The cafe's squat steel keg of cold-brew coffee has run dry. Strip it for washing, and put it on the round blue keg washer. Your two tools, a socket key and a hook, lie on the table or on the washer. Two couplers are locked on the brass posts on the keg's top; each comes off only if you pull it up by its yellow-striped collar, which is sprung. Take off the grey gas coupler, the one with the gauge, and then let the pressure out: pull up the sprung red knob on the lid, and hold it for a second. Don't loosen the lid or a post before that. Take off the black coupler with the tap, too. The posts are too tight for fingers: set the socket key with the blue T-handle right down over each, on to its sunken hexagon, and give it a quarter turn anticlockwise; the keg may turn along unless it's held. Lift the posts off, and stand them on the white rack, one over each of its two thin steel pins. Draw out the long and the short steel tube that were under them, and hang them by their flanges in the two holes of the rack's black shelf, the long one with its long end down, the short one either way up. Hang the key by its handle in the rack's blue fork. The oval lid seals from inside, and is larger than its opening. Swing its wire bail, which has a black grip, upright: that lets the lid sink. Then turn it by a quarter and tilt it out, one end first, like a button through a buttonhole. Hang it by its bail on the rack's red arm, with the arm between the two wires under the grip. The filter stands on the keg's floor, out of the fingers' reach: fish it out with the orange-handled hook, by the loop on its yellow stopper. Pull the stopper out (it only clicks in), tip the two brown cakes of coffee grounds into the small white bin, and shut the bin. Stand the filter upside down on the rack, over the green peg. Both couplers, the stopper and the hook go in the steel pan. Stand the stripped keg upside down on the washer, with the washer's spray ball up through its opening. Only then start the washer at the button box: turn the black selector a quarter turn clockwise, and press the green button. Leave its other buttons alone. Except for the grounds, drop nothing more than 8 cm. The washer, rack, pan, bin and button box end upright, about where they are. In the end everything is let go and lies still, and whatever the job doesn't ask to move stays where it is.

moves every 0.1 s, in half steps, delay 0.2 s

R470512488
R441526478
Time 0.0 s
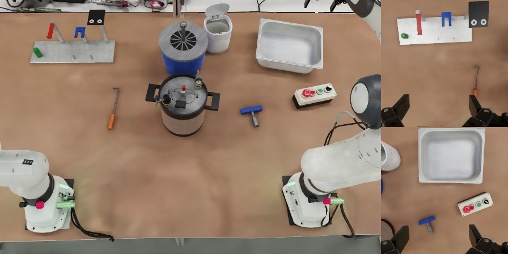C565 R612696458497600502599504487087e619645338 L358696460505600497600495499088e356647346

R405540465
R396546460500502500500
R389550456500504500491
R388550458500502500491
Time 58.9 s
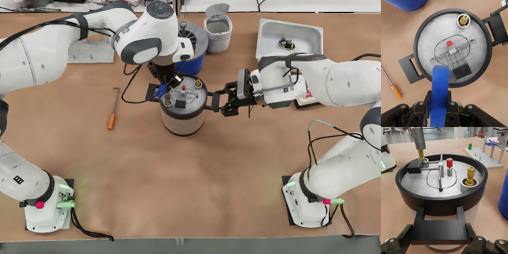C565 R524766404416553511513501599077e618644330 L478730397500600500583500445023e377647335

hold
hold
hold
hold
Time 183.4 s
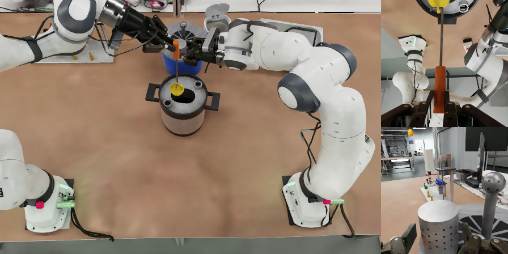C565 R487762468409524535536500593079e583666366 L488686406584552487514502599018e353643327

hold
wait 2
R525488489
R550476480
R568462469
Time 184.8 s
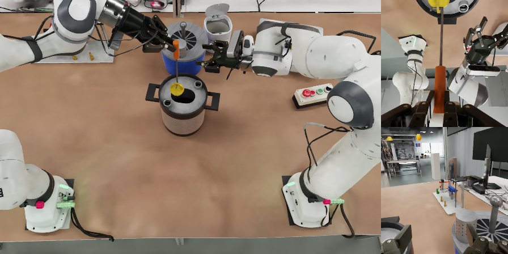C565 R508738441407522529530500595079e610647342 L488686406584552487514502599018e353643327

R509416406501490503481
R496410413501490503482
R489408418500490504491
R476410432500490504500
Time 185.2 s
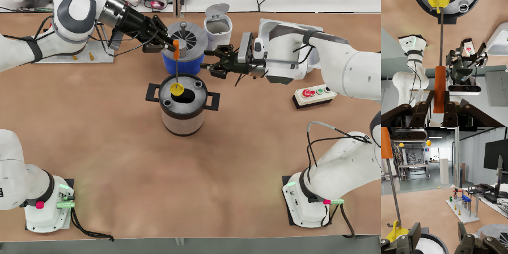C565 R509719421404519523523500597049e626644325 L488686406584552487514502599018e353643327

R469414441499490502500
R463426459499492502500
R465436469499494502500
R474458481
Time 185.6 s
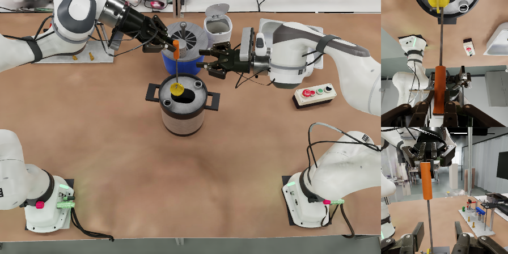C565 R502698408402516516516500599049e634646315 L488686406584552487514502599018e353643327

R479468484499496502500
R489484491
R499496497
hold
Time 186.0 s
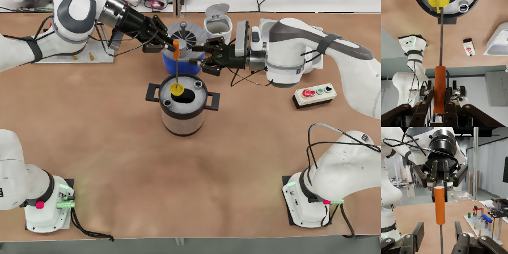C565 R499693406402515514514500599049e635646314 L488686406584552487514502599018e353643327

hold
hold
hold
hold
hold
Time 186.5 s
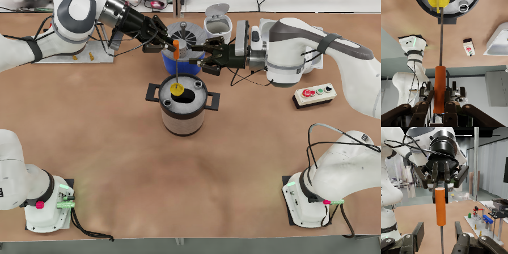C565 R499693406402515514514500599049e635646314 L488686406584552487514502599018e353643327

hold
R480502503
R460502505
R446506511
R448508515
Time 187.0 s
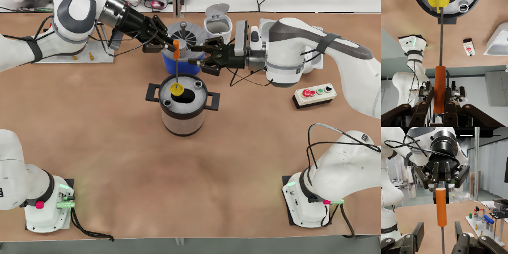C565 R496693406402514513513501599049e633645315 L488686406584552487514502599018e353643327

R459506512
R464504507
R479502504
R491500504
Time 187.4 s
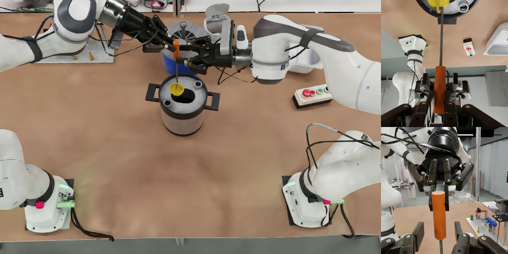C565 R486695407402515513513501599049e626644320 L488686406584552487514502599018e353643327

R501500503500502500460
R501500503500502500460
R499500502500502500460
R500500500502500501463
